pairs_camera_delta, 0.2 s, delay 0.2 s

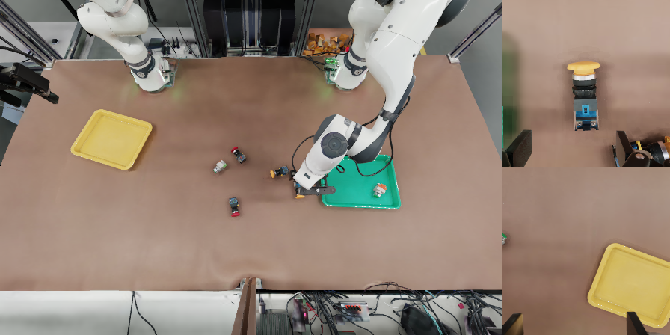R -504 -155 493, 4 25 97, -100 8 2, 84. L 219 50 876, 2 32 95, -100 4 0, 72. Camera 939, -2 -34 -94

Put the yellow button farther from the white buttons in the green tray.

L: position x=-8 y=+8 z=+9 rotation rx=-1.0 ry=-0.3 rz=-1.3 grip=+1
